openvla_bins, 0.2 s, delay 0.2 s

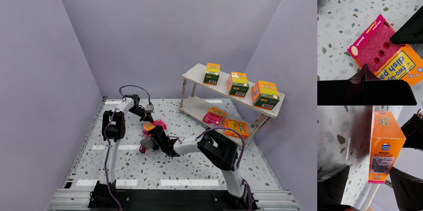R 2 176 887, -36 -18 91, -29 -91 -30, 85. L -44 112 940, 87 44 23, -19 72 -67, 0. Camera 809, -2 -70 -72

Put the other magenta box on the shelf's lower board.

128 128 128 129 128 128 202 128 128 128 128 128 128 0
